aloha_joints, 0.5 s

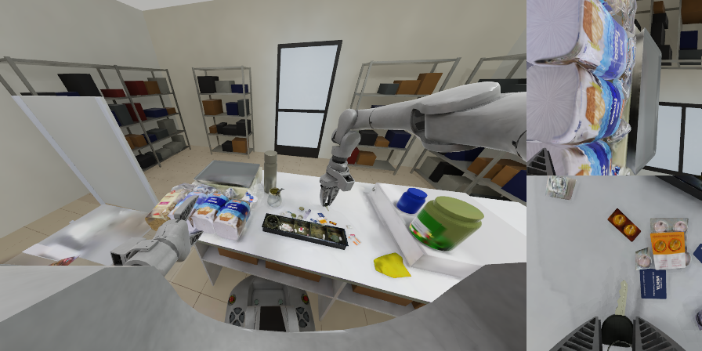R joints 13 -32 -119 -51 -58 74 10, 321 -288 47, 0 1 -100, -21 98 1, 25. L joints 153 -18 -12 -163 -97 21 25, 121 251 187, 93 -1 -36, 36 1 93, 119. Base. Camera -227 25 568, 84 0 -54, 0 -100 -1
[2.673, -0.316, -0.212, -2.853, -1.700, 0.370, 0.440, 0.99, 0.224, -0.562, -2.078, -0.899, -1.014, 1.294, 0.177, 0.21, 0.000, 0.000, 0.000]

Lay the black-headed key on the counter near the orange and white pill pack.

[2.673, -0.316, -0.212, -2.853, -1.700, 0.370, 0.440, 0.99, 0.223, -0.425, -2.258, -0.706, -1.229, 1.269, -0.237, 0.17, 0.000, 0.000, 0.000]
